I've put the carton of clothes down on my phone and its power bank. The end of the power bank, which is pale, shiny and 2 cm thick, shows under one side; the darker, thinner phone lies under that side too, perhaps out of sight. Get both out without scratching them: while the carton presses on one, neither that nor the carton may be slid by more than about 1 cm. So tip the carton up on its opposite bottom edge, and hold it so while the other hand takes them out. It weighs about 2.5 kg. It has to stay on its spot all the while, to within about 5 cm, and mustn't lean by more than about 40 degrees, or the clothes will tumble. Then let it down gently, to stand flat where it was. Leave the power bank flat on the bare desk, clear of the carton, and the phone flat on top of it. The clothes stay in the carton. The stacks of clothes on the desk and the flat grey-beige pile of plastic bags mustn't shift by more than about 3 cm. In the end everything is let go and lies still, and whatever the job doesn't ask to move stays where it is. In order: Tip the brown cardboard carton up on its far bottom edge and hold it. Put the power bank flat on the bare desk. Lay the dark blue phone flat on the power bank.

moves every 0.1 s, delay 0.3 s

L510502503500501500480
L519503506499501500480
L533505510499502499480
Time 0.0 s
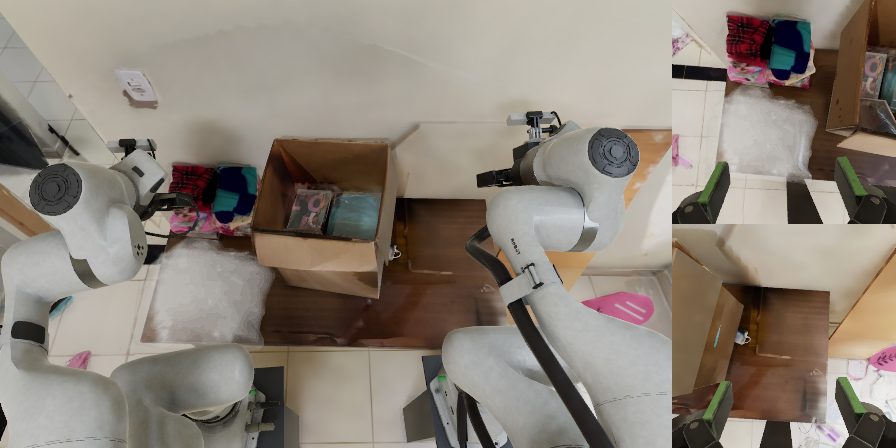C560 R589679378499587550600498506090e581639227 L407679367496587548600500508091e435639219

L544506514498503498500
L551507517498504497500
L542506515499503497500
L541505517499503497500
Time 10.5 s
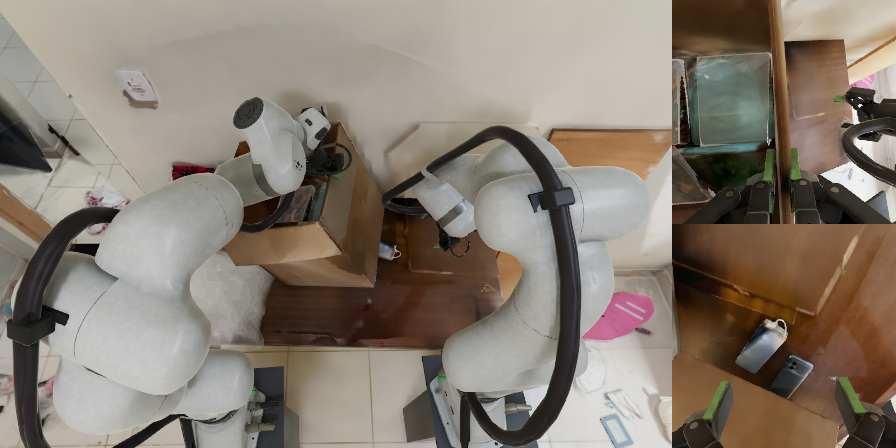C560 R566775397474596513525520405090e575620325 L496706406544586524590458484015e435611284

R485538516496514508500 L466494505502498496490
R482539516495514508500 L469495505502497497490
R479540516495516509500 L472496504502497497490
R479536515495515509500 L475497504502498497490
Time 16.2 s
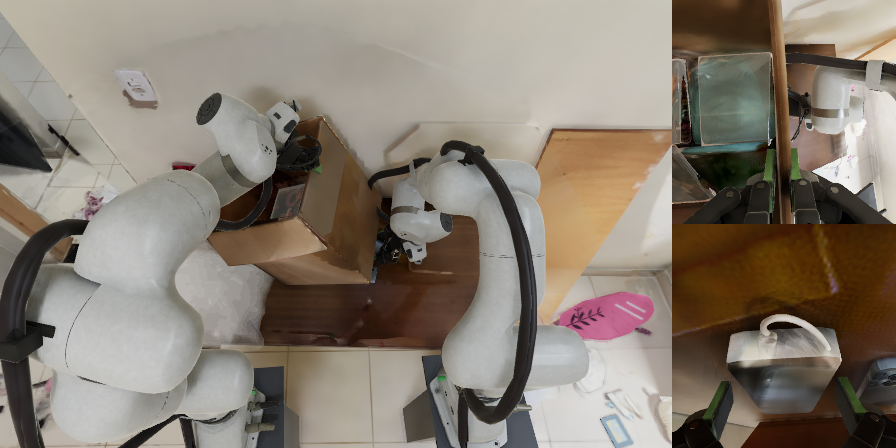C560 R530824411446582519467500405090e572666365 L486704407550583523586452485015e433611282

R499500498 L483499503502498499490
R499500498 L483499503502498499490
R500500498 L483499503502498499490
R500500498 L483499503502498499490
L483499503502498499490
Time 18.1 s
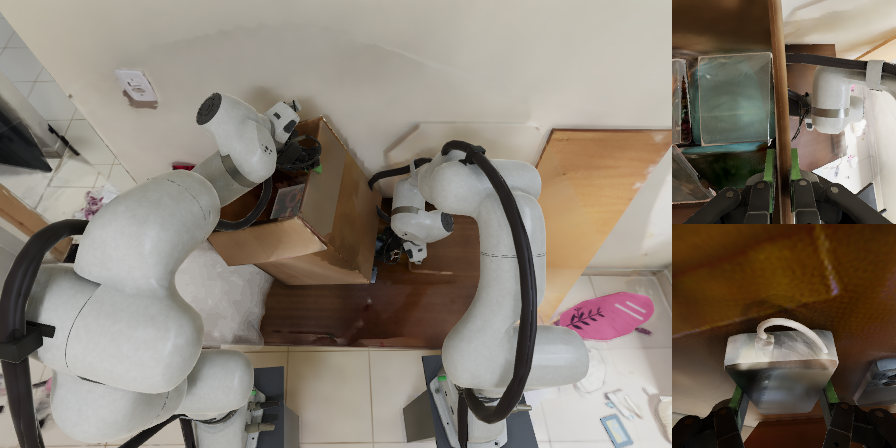C560 R530824411446582518468500405063e573666365 L486704407550583523586452485015e433611282

L483499503502498499490
L483499503502498499490
R507493497 L483499503502498499490
R514486495 L483499503502498499490
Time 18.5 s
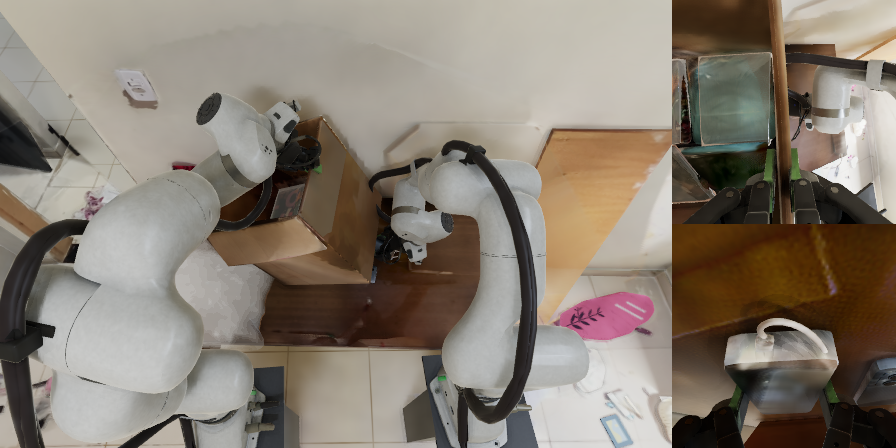C560 R530824411446582519467499406063e573665365 L486704407550583523586452485015e433611282

R527482489500498500490 L483499503502498499490
R537477486501497500490 L483499503502498499490
R542473486502495500490 L483499503502498499490
R531475490502494501490 L483499503502498499490
R530479488502493501490 L483499503502498499490
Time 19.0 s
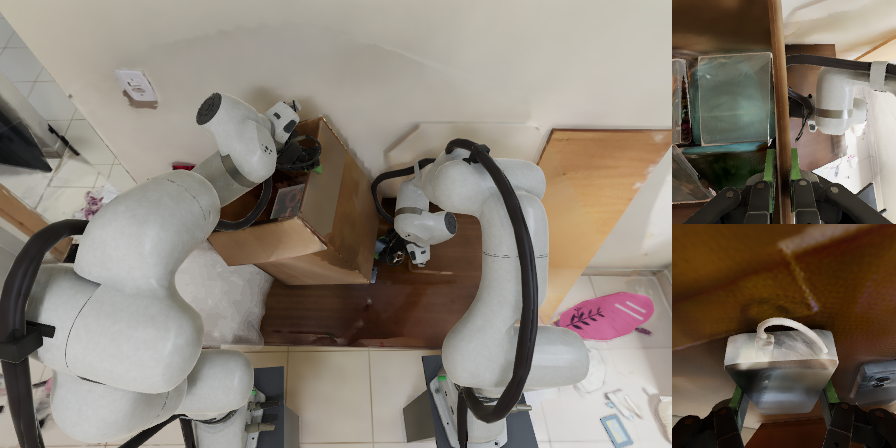C560 R535823408447583518465498406063e576663364 L486704407550583523586452485015e433611282

R531484486502491501490 L483499503502498499490
R535488482501489501490 L483499503502498499490
R528489487501491501490 L483499503502498499490
R530489487502491502490 L483499503502498499490
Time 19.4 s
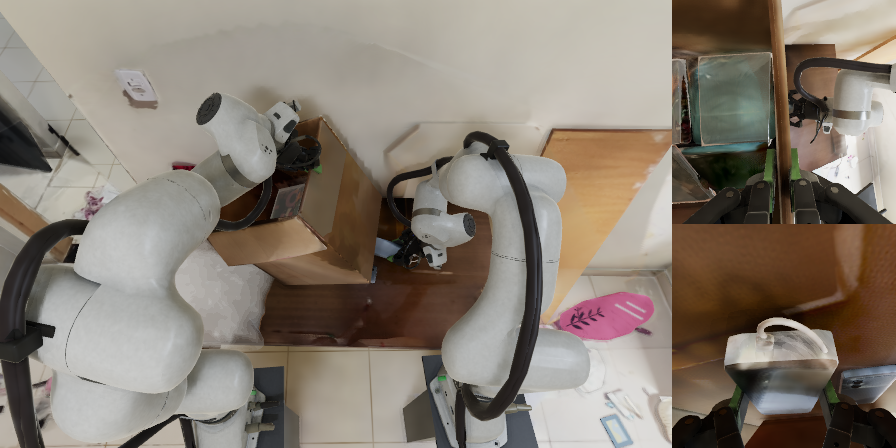C560 R547819403447583517467499406063e581658362 L486704407550583523586452485015e433611282

R532489487502490502490 L483499503502498499490
R537489484502489501490 L483499503502498499490
R530489489502491501490 L483499503502498499490
R530491489502491501490 L483499503502498499490
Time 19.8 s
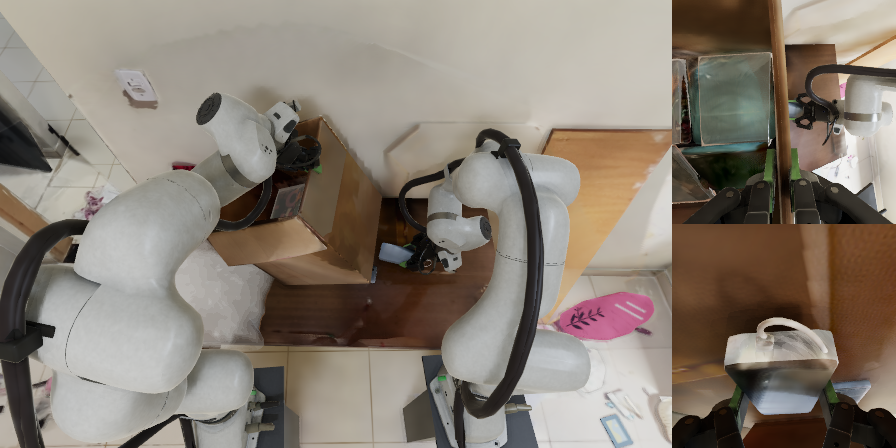C560 R557820398445583514473498404063e586656361 L486704407550583523586452485015e433611282

R528493490502491501490 L483499503502498499490
R527495490501491501490 L483499503503498499490
R523496493501492501490 L483499503502498499490
R519499496501493501490 L483499503502498499490
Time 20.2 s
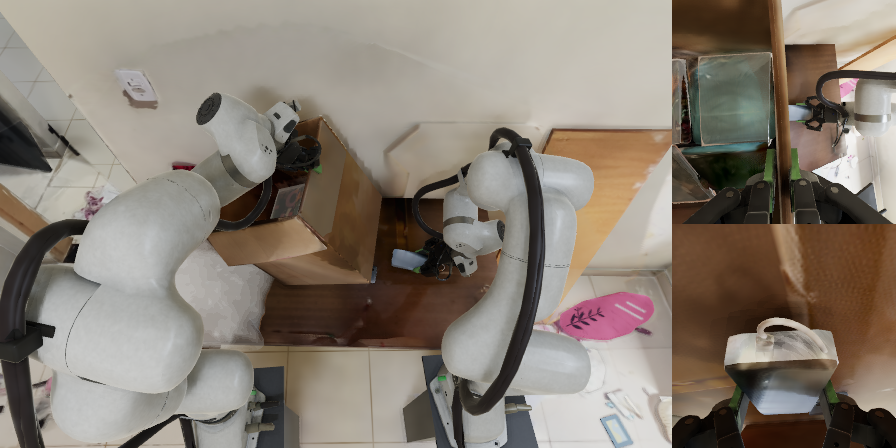C560 R567820392445583511478499403063e590656360 L486704407550583523586452485015e433611282

R515501498502494501490 L483499503503498499490
R512504499501495501490 L483499503502498499490
R510506499501495501490 L483499503502498499490
R509507499501495501490 L483499503502498499490
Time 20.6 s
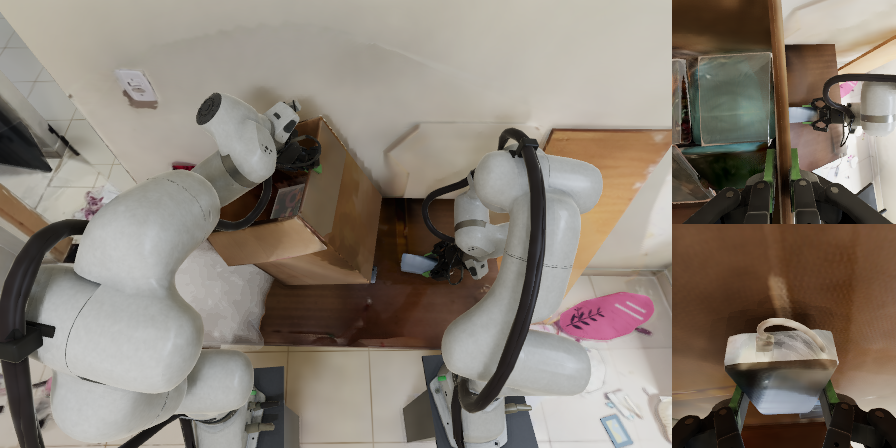C560 R573820390444582510480499402063e593656360 L486704407550583523586452485015e433611282

R508507501501495501490 L483499503502498499490
R508507503501495501490 L483499503502498499490
R508508505501495500490 L483499503502498499490
R507508506501495500490 L483499503502498499490
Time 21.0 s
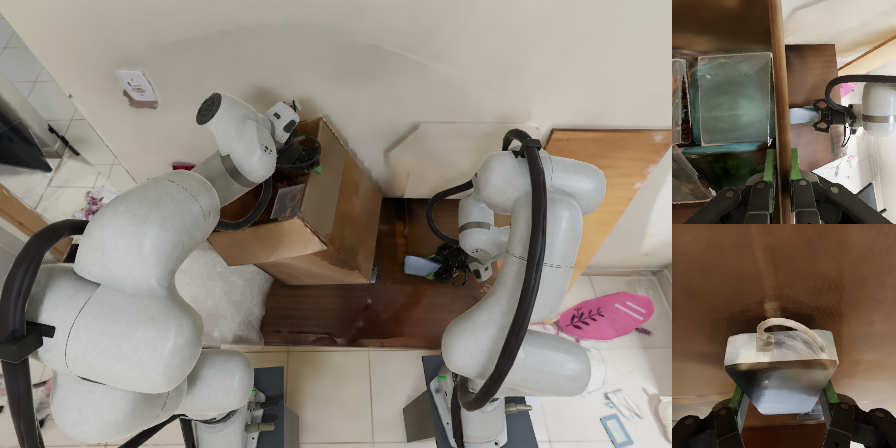C560 R576822388444582510480499402063e594656360 L486704407550583523586452485015e433611282

R506507508501495500490 L483499503502498499490
R505506509501495500490 L483499503502498499490
R505505510502495500490 L483499503502498499490
R504505510502495501490 L483499503502498499490
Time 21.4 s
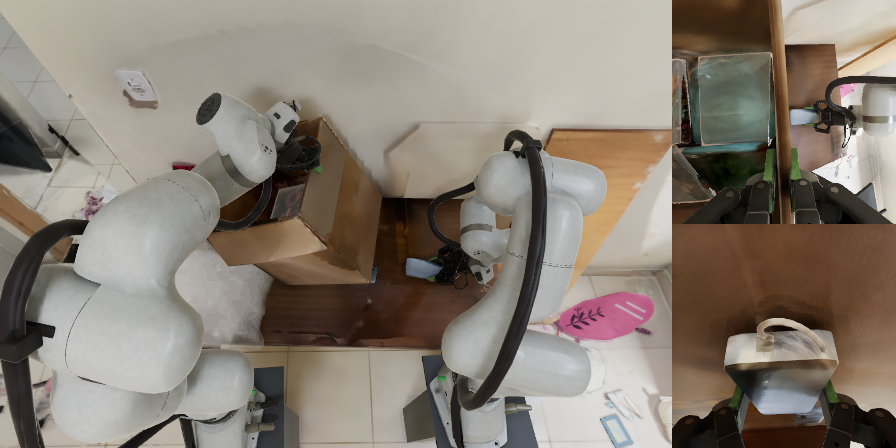C560 R576823386444582510480498402063e595657360 L486704407550583523586452485015e433611282

R504504509502495501490 L483499503502498499490
R504504509501495501490 L483499503502498499490
R504504508501496500490 L483499503502498499490
R503503506 L483499503502498499490
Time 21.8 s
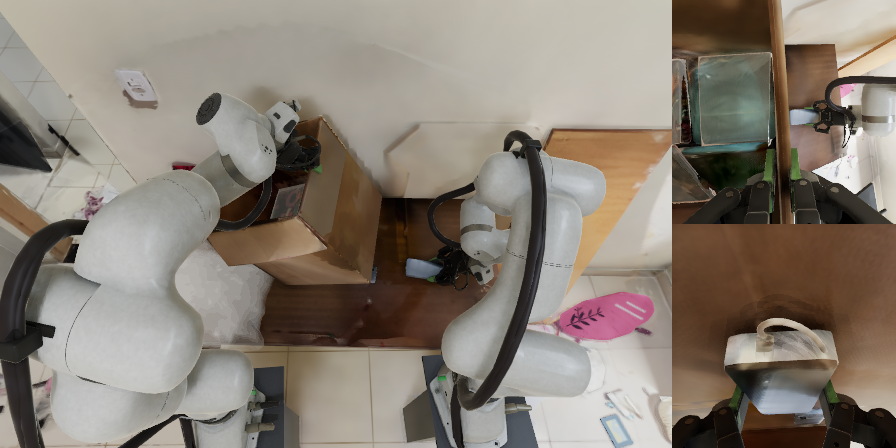C560 R577823387444582510482499402063e595658360 L486704407550583523586452485015e433611282

R500502503 L483499503502498499490
L483499503502498499490
L483499503502498499490
L483499503502498499490
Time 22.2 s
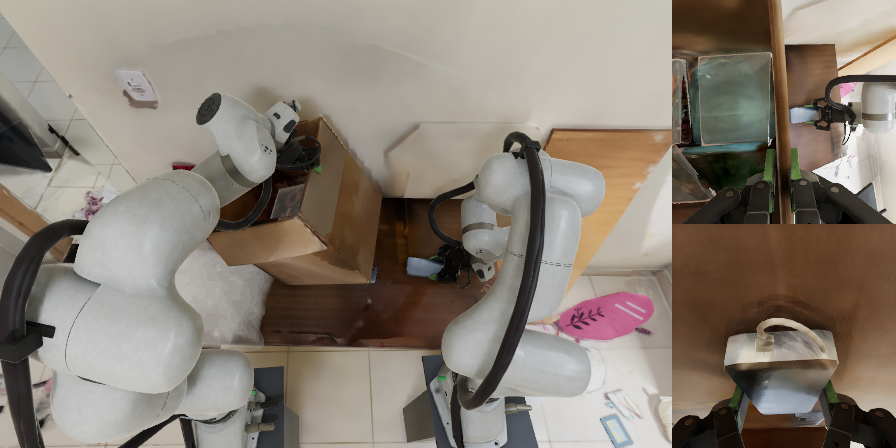C560 R578824389443582509485500401063e596659361 L486704407550583523586452485015e433611282

L483499503502498499490
R500501500499501500524 L483499503502498499490
R500501500499501500524 L483499503502498499490
R500501500499501500524 L483499503502498499490
R500501499500500500519 L483499503502498499490
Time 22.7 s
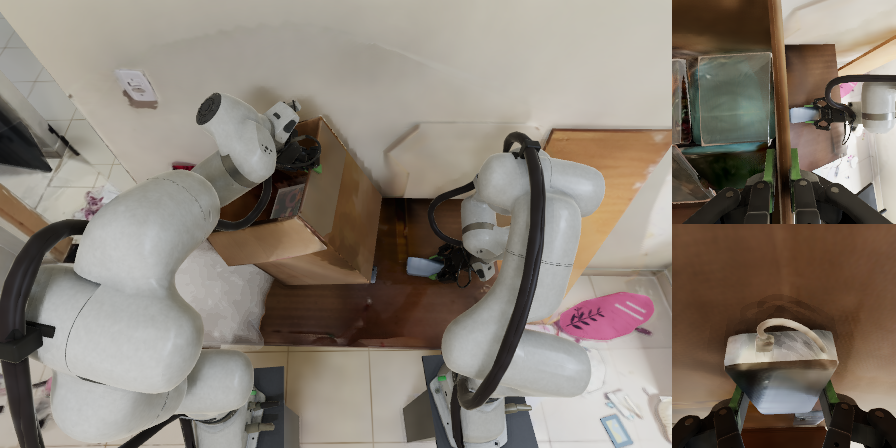C560 R578824389443582509485500401063e596659361 L486704407550583523586452485015e433611282

R499500498500500500505 L483499503502498499490
R499500498 L483499503502498499490
L483499503502498499490
L483499503502498499490
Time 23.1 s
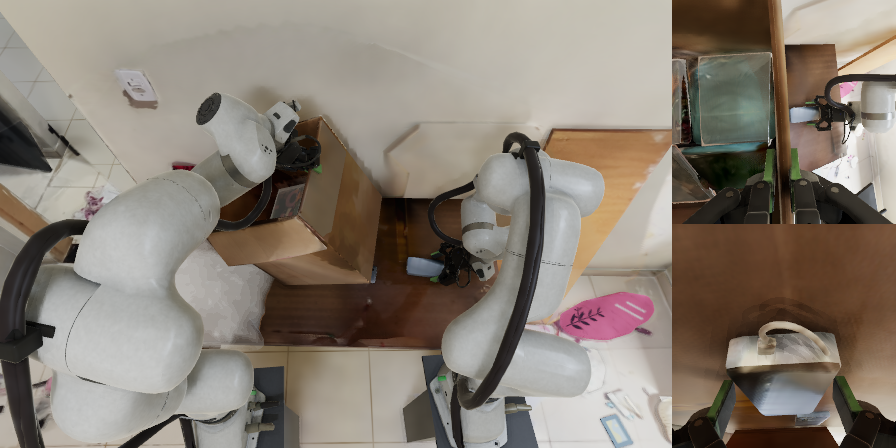C560 R578824389443582509485500401087e596659361 L486704407550583523586452485015e433611282

L483499503502498499490
L483499503502498499490
L483499503502498499490
L483499503502498499490
R499489499 L483499503502498499490
R498479499 L483499503502498499490
R479468496 L483499503502498499490
R460457493 L483499503502498499490
R448462489 L483499503502498499490
R446471488 L483499503502498499490
R450483486499501497500 L483499503502498499490
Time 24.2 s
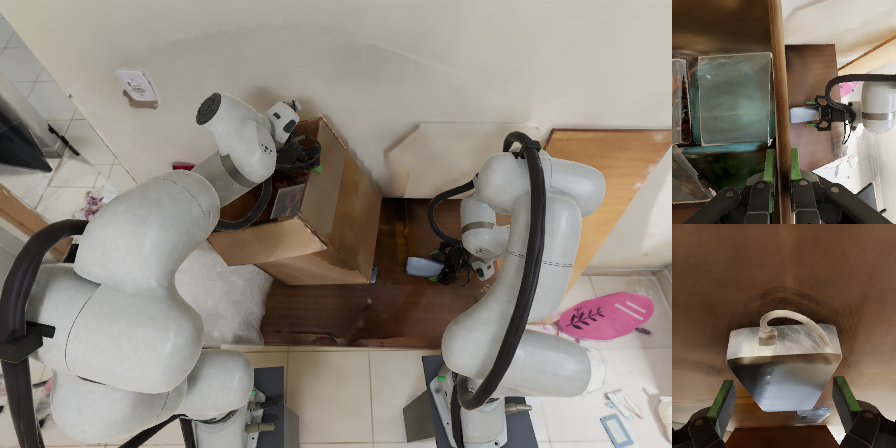C560 R574821389442581509486500401087e594657360 L486704407550583523586452485015e433611282

R466491488499502497500 L483499503502498499490
R469495489499502497500 L483499503502498499490
R468496491500502497500 L483499503502498499490
R463497492501502497500 L483499503502498499490
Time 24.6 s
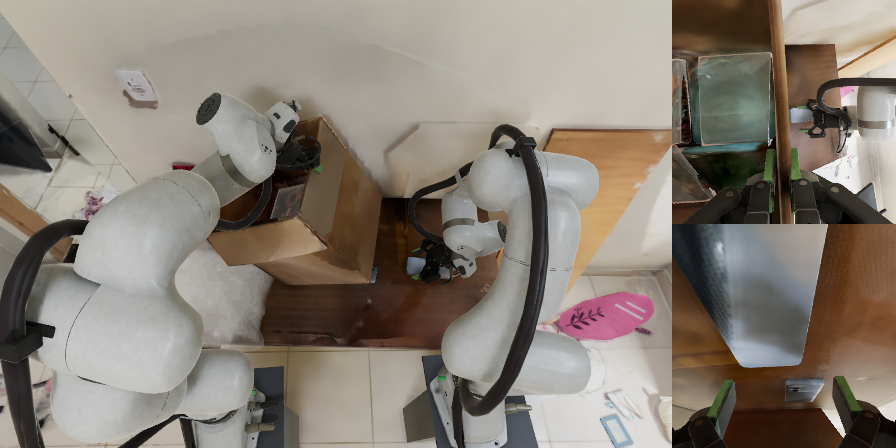C560 R557815387441580507487499401087e588652358 L486704407550583523586452485015e433611282

R470497492501501497500 L483499503502498499490
R468500492501501497500 L483499503502498499490
R470502493501501497500 L483499503502498499490
R471504494 L483499503502498499490
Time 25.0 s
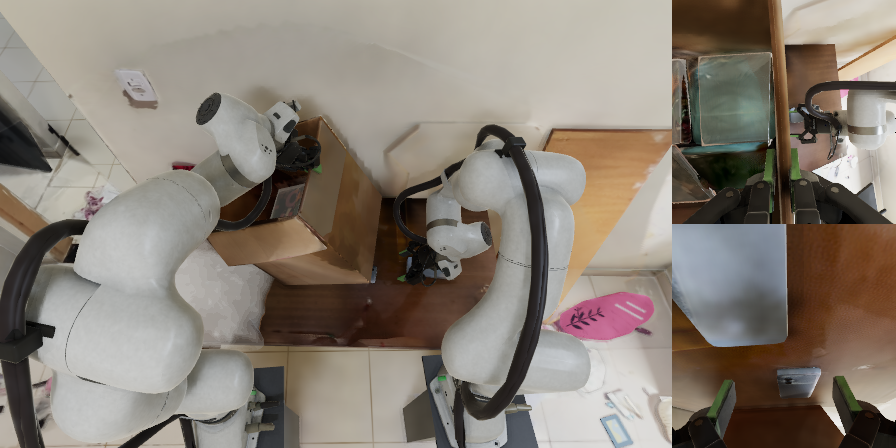C560 R545815386441581508485499401087e582651359 L486704407550583523586452485015e433611282

R477505496 L483499503502498499490
R481507499 L483499503502498499490
R484508502 L483499503502498499490
R487509504 L483499503502498499490
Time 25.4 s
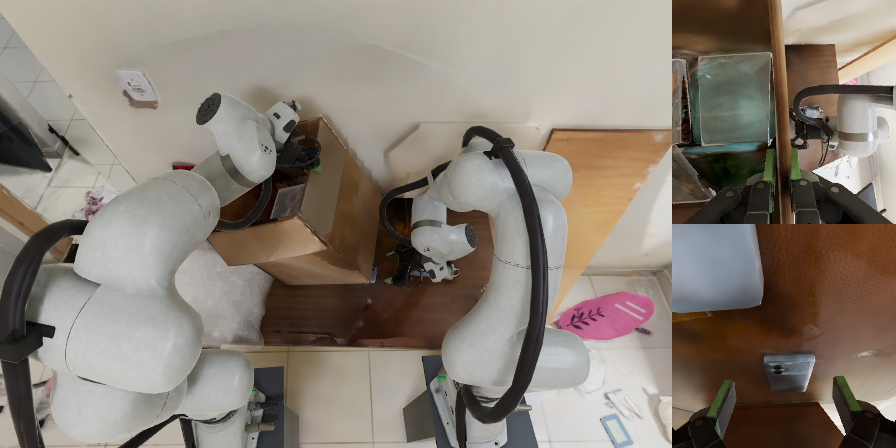C560 R536814384441581508485498401087e577652359 L486704407550583523586452485015e433611282

R489509504 L483499503502498499490
R490509504 L483499503502498499490
R492508504 L483499503502498499490
R492508504 L483499503502498499490
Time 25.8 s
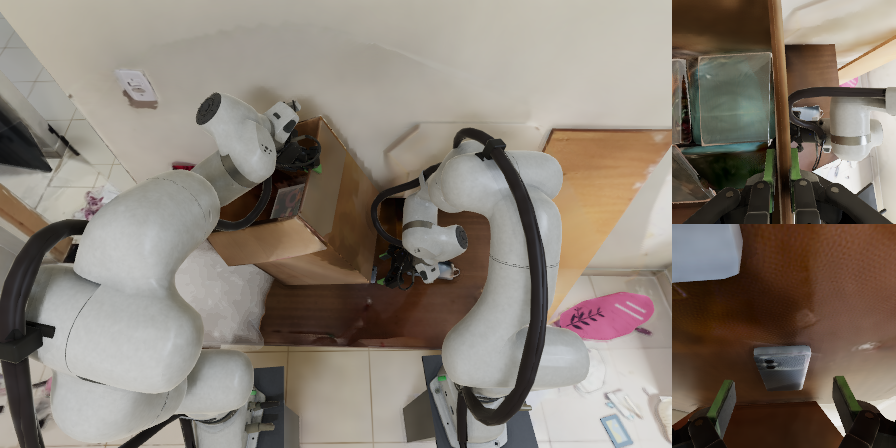C560 R531815384441581507485498401087e574652359 L486704407550583523586452485015e433611282

R492508504 L483499503502498499490
R493508504 L483499503502498499490
R496507503 L483499503502498499490
R498506503 L483499503502498499490
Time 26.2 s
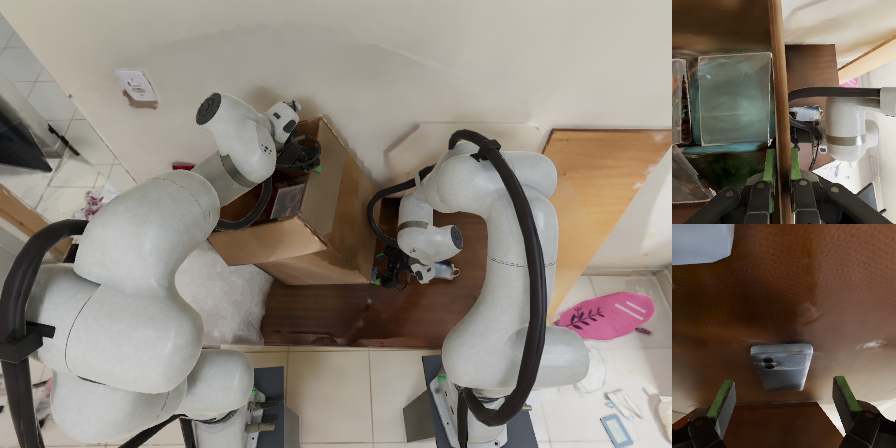C560 R528816385441581508485498401087e573654360 L486704407550583523586452485015e433611282

R500505503 L483499503502498499490
R501505503 L483499503502498499490
R501504502 L483499503502498499490
R501504502 L483499503502498499490
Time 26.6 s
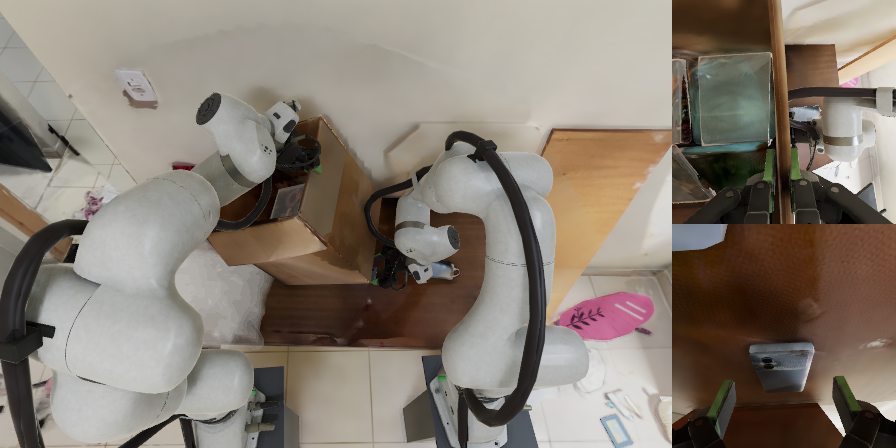C560 R527817385442581507485498401087e572655360 L486704407550583523586452485015e433611282

R500504502 L483499503502498499490
R499503501 L483499503502498499490
R499502501 L483499503502498499490
L483499503502498499490
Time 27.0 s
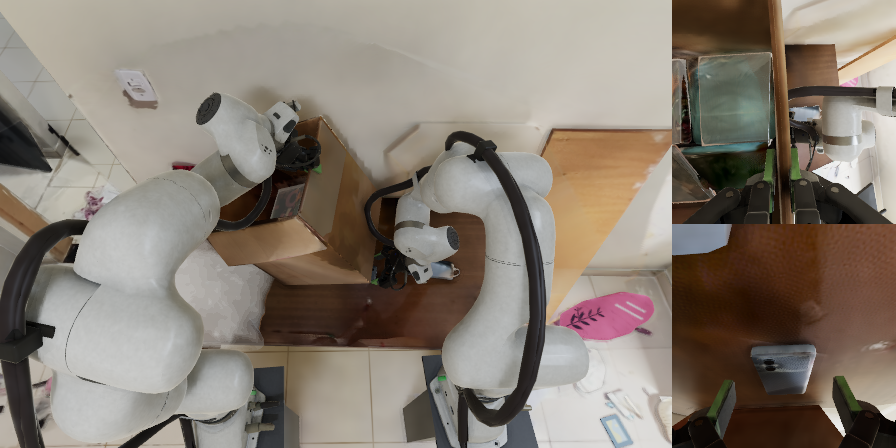C560 R527817385443582509484500401087e572655360 L486704407550583523586452485015e433611282

L483499503502498499490
L483499503502498499490
L483499503502498499490
R494504500 L483499503502498499490
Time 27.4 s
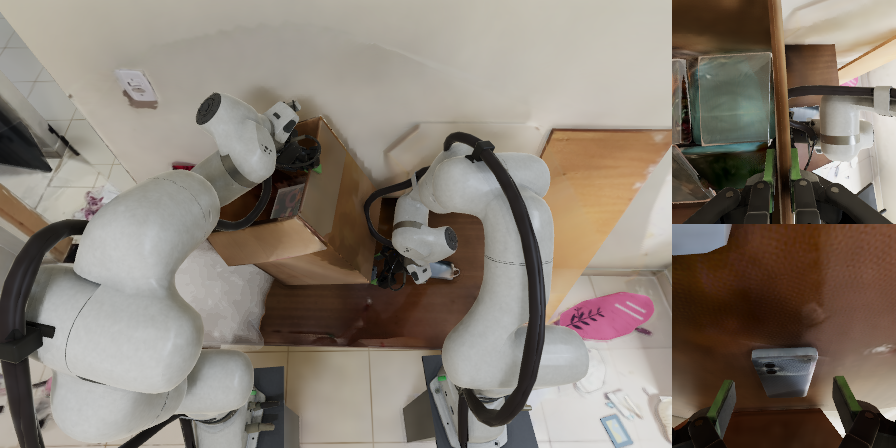C560 R527818385444582509484500401087e572656361 L486704407550583523586452485015e433611282

R488508501 L483499503502498499490
R484511501 L483499503502498499490
R485512501 L483499503502498499490
R487511501 L483499503503498499490
R490510501 L483499503502498499490
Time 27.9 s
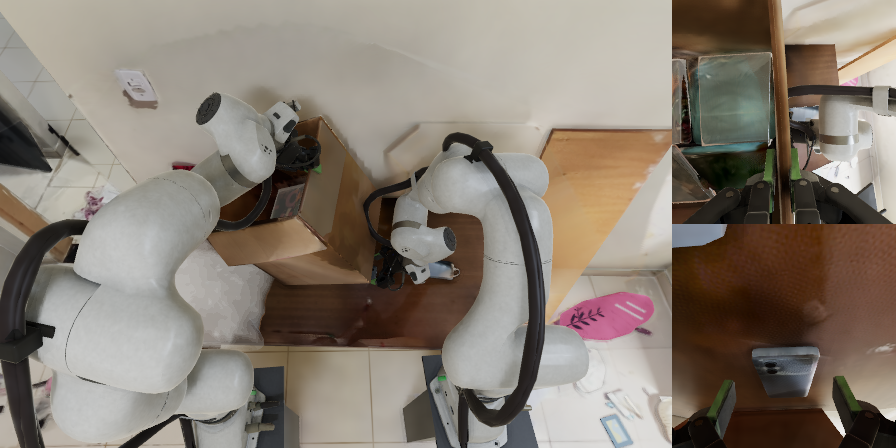C560 R525819386443582509484500401087e570657361 L486704407550583523586452485015e433611282

R492508502 L483499503502498499490
R493507502 L483499503502498499490
R494506502 L483499503502498499490
R494505501 L483499503502498499490
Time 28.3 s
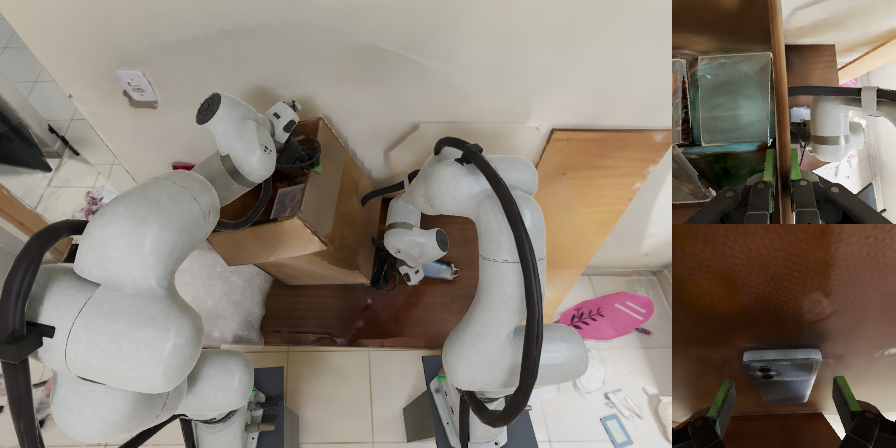C560 R521822386443582509484500401087e568660362 L486704407550583523586452485015e433611282

R494505501 L483499503502498499490
R495504501 L483499503502498499490
R497503501 L483499503502498499490
R499502501 L483499503503498499490
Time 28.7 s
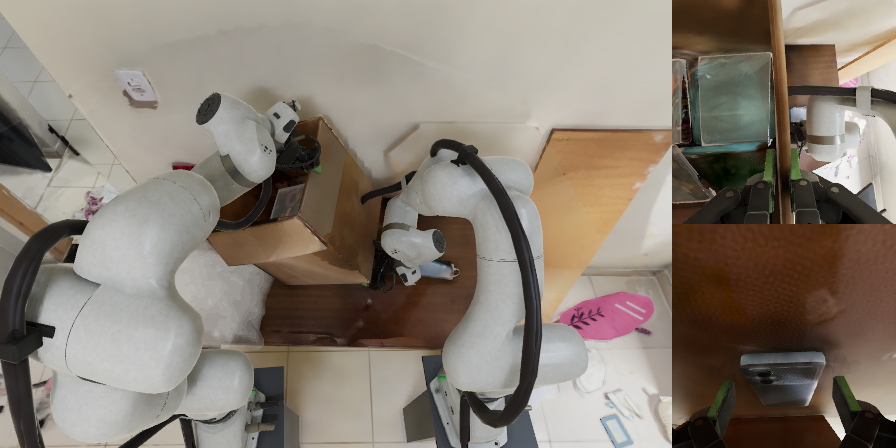C560 R519823386443582509484500401087e567661363 L486704407550583523586452485015e433611282

L483499503503498499490
L483499503503498499490
L483499503502498499490
L484499503502498499490
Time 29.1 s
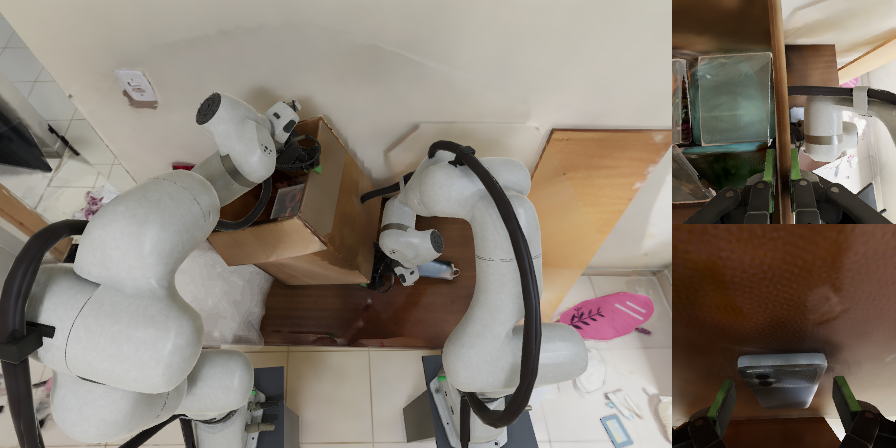C560 R518824386444582509484500401087e566662363 L486704407550583523586452485015e433611282

L484499503502498499490
R500500500500500500460 L483499503502498499490
R500500500500500500460 L484499503502498499490
R500500500500500500460 L484499503502498499490
R500500500500500500460 L484499503502498499490
R500500500500500500460 L484499503503498499490
R500500500500500500460 L484499503502498499490
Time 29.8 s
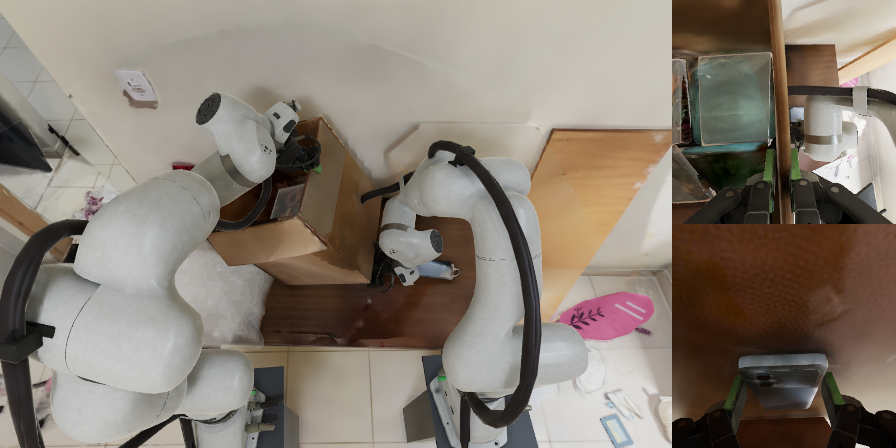C560 R518824386444582509484500401063e566662363 L486704407550583523586452485015e433611282

R500500500500500500460 L484499503502498499490
L484499503502498499490
L484499503502498499490
L484499503503498499490
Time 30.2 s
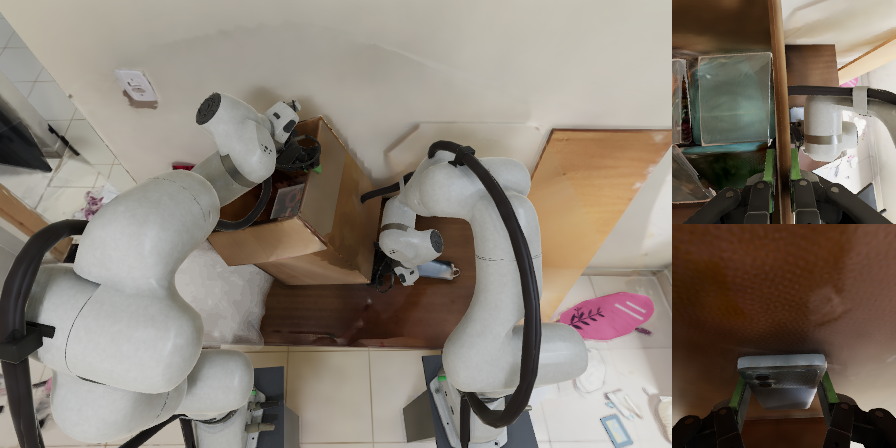C560 R518824386444582509484500401063e567662363 L486704407550583523586452485015e433611282

L484499503502498499490
L483499503502498499490
L484499503502498499490
L484499503503498499490
L484499503502498499490
R507494499 L484499503502498499490
R514488498 L484499503502498499490
R528482498 L484499503502498499490
R542476498 L484499503502498499490
R551471497 L484499503502498499490
R554469496 L487500502503498500490
R552469496499499503490 L490501502503498500490
R547471495499499504490 L492501501503498501490
R545474494498499505490 L501504500503498503490
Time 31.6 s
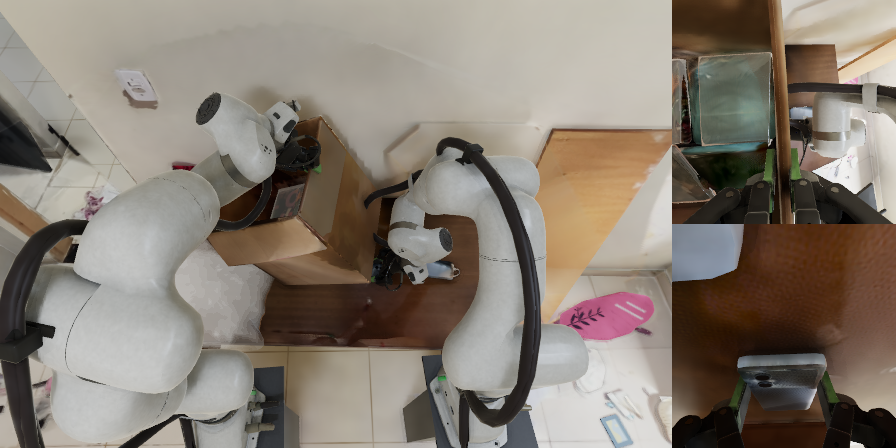C560 R531823388447584510484501401063e571659362 L486704407550583523586452485015e433611282

R544476493498499505490 L509506499503498505490
R543478494497500505490 L515507498503498507490
R544479494497500504490 L518509497503498508490
R544479494497500504490 L519509497502498508490
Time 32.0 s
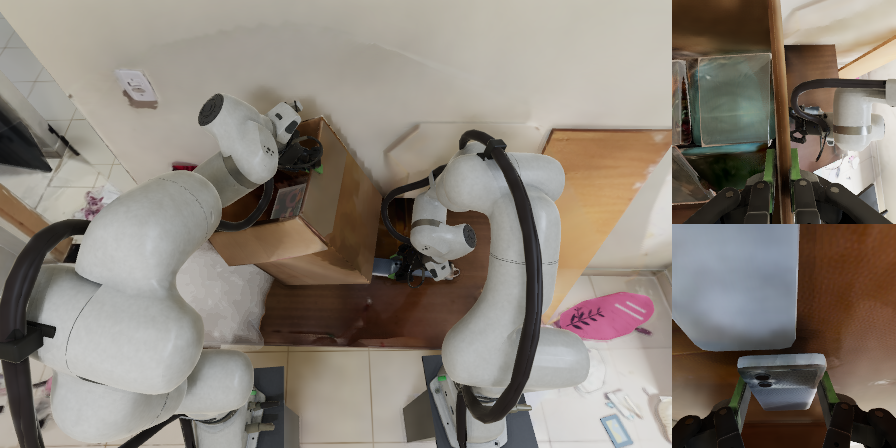C560 R546820389447584510485502401063e579655361 L488704407549584524587454484015e434611282

R543479494498500505490 L518509498502498507490
R543480494498500505490 L519509497502498508490
R543481493497500505490 L521510497502499508490
R537482492497500504490 L518510498501499507490
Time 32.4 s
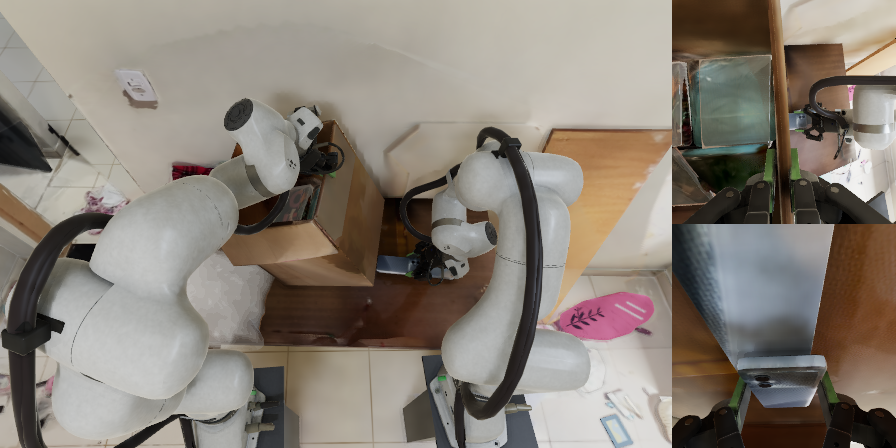C560 R561819390447584510485502401063e585654360 L497707405543587526590461484015e436611283

R535487493497500504490 L522512498501499508490
R534491494497500504490 L525513498501498509490
R529496495497500504490 L530516498501498509490
R525501496498500504490 L532518498501498509490
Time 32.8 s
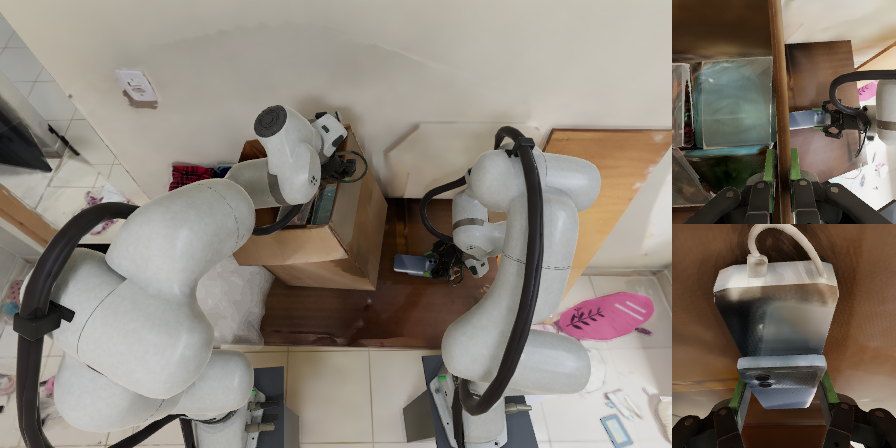C560 R575818390447584510485502401063e591653359 L505710403536589528593468482015e437612286

R515504496497500504490 L531519500501498509490
R509506495497499505490 L530519502501497509490
R504504494497499504490 L529520503500497509490
R502502494497499503490 L529521504500497509490
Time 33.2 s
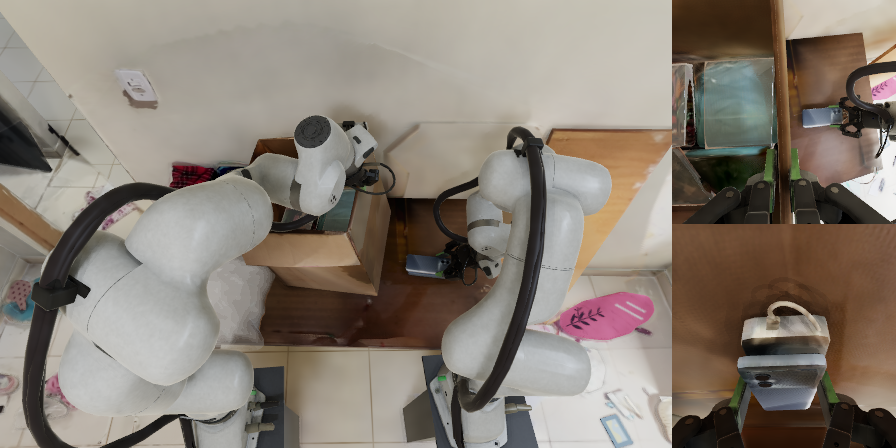C560 R584819389446584511484503401063e595654358 L517715400526592530596479481015e439613292

R502502494497499503490 L518514505499497506490
R502502494497499503490 L516514506499498506490
R502503494497499503490 L513513506500497506490
R502502494497499503490 L509510507501497507490
